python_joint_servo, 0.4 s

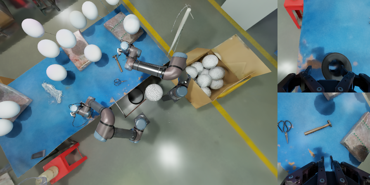R joints -59 -118 -74 -70 78 158, 715 -77 312, 22 -12 -97, 76 -60 25, 20. L joints 118 -50 86 -135 -76 125, 548 801 118, 2 28 -96, 100 -9 0, 88. Camera 134 157 1486, 12 -5 -99, -61 -79 -4
right.servo_j([-1.036, -2.064, -1.285, -1.219, 1.359, 2.765])
right.gripper.move(0.020)
left.servo_j([2.068, -0.872, 1.501, -2.364, -1.333, 2.189])
left.gripper.move(0.088)

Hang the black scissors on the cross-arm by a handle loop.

right.servo_j([-0.862, -2.250, -1.338, -1.060, 1.479, 2.846])
right.gripper.move(0.021)
left.gripper.move(0.087)
